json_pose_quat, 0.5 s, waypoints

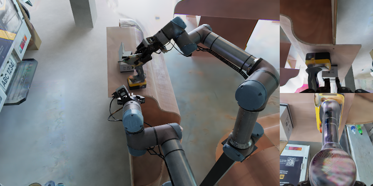R 614 88 485, 29 70 -65, -92 38 1, 52. L 442 234 442, 72 -44 -53, 52 86 0, 11. Camera -133 596 1272, 52 -38 -77, -58 -82 1
{"right": {"position": [0.614, 0.088, 0.485], "rotation": [0.347, -0.503, 0.756, 0.234], "gripper": 0.052}, "left": {"position": [0.442, 0.234, 0.442], "rotation": [0.465, 0.235, 0.844, -0.129], "gripper": 0.011}}

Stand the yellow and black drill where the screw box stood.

{"right": {"position": [0.611, 0.093, 0.485], "rotation": [0.348, -0.503, 0.756, 0.234], "gripper": 0.011}, "left": {"gripper": 0.010}}
